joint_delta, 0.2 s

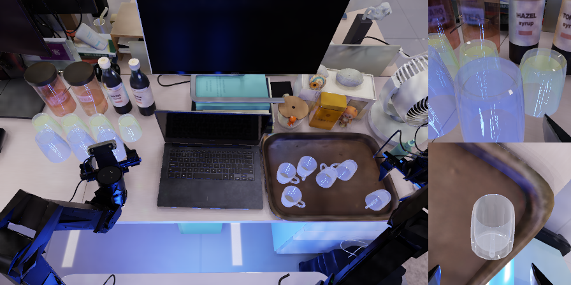R joints -44 122 112 -87 -4 13, 288 -551 101, -10 13 -99, -83 -55 1, 66. L joints -20 102 30 59 -38 -8, 417 264 86, 92 31 -24, 32 -95 -1, 87. Camera -4 -29 847, 51 -3 -86, -1 -100 2

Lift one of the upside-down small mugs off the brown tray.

R497499477519498497499 L498493494500506502501
